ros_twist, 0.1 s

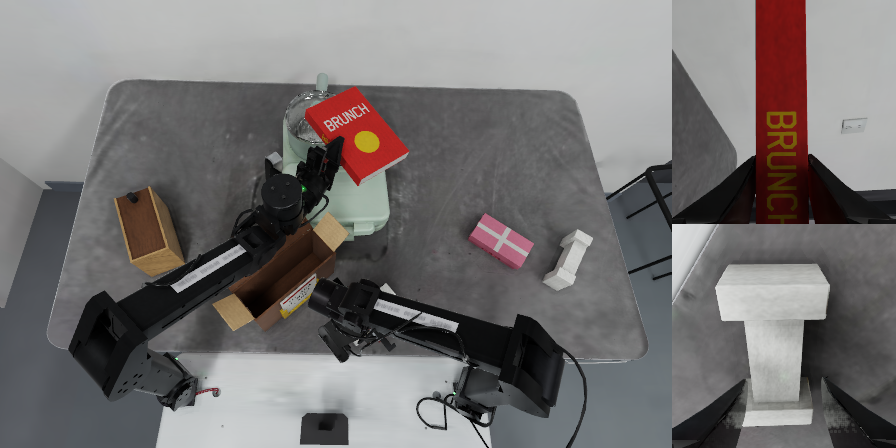R 161 -84 80, 18 -18 -97, 77 63 3, 43. L 427 -10 308, 88 -48 -6, -1 -13 99, 26. Camera 4 11 941, 39 -3 -92, 2 -100 4

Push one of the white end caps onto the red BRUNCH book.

right_twist: {linear: {x: 0.000, y: 0.000, z: 0.000}, angular: {x: -0.02, y: -0.04, z: -0.04}}
right_gripper: {position: 0.042}
left_twist: {linear: {x: 0.000, y: 0.000, z: 0.000}, angular: {x: 0.00, y: 0.00, z: 0.00}}
left_gripper: {position: 0.000}
